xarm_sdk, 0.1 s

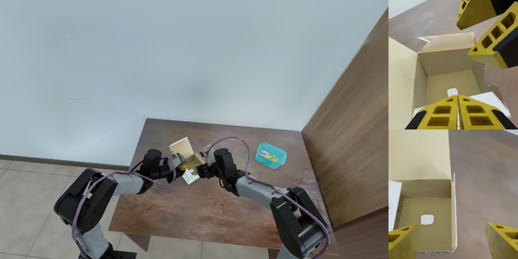R 402 -28 86, 60 52 -61, 65 -76 0, 64. L 372 61 75, 46 -77 -44, -86 -51 2, 0. Camera -46 0 864, 64 3 -77, 8 -100 3
right.set_servo_cartesian([402.4, -27.9, 86.1, -179.8, -52.7, 40.6])
right.set_gripper_position(575)
left.set_servo_cartesian([371.8, 61.2, 75.5, 177.7, -64.0, -57.0])
left.set_gripper_position(0)

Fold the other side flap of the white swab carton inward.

right.set_servo_cartesian([402.2, -27.9, 86.1, -179.7, -52.6, 40.6])
right.set_gripper_position(567)
left.set_servo_cartesian([381.2, 55.7, 67.1, 179.4, -64.2, -57.4])
